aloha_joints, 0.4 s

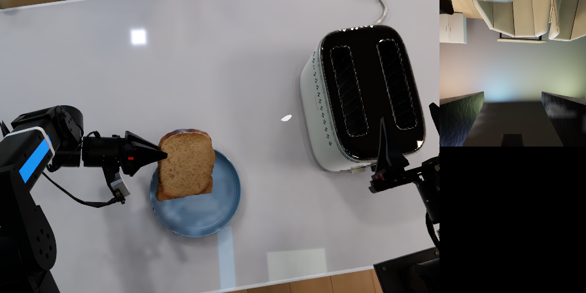R joints 0 10 5 0 0 0, 252 -278 364, 99 -6 -13, 6 100 -4, 70. L joints -2 150 96 -60 64 -119, 365 89 145, -26 -87 -43, -61 -20 77, 19. Camera 223 12 839, 16 -6 -99, -33 -94 0
[-0.043, 2.623, 1.668, -1.051, 1.109, -2.074, 0.23, -0.001, 0.170, 0.096, 0.000, 0.002, -0.003, 0.83]

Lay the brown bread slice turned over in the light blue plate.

[0.016, 2.871, 1.862, -1.301, 1.092, -2.128, 0.00, -0.001, 0.170, 0.096, 0.000, 0.002, -0.003, 0.83]
